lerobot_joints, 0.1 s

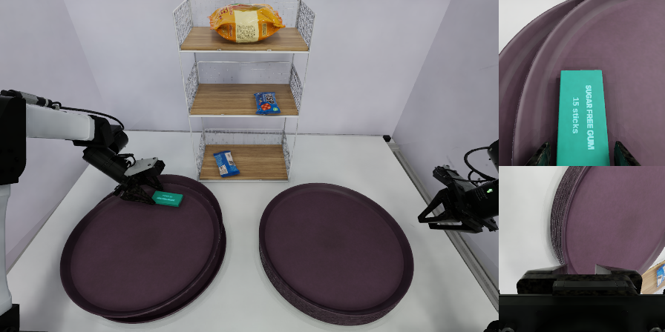R joints -16 78 57 -65 -31 -8, 247 -379 149, 19 49 -85, 7 86 50, 33. L joints -2 127 90 -60 46 100, 382 265 66, -12 -70 -70, -99 16 1, 49. Camera -84 5 589, 75 0 -66, 1 -100 1
{"right_j1.pos": -15.8, "right_j2.pos": 78.1, "right_j3.pos": 56.8, "right_j4.pos": -64.5, "right_j5.pos": -31.3, "right_j6.pos": -7.6, "right_grip.pos": 35, "left_j1.pos": -2.3, "left_j2.pos": 126.8, "left_j3.pos": 90.0, "left_j4.pos": -59.9, "left_j5.pos": 45.7, "left_j6.pos": 99.9, "left_grip.pos": 52}

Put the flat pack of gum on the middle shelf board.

{"right_j1.pos": -15.8, "right_j2.pos": 78.1, "right_j3.pos": 56.8, "right_j4.pos": -64.5, "right_j5.pos": -31.3, "right_j6.pos": -7.6, "right_grip.pos": 36, "left_j1.pos": -2.3, "left_j2.pos": 127.5, "left_j3.pos": 88.7, "left_j4.pos": -57.2, "left_j5.pos": 45.3, "left_j6.pos": 99.1, "left_grip.pos": 31}
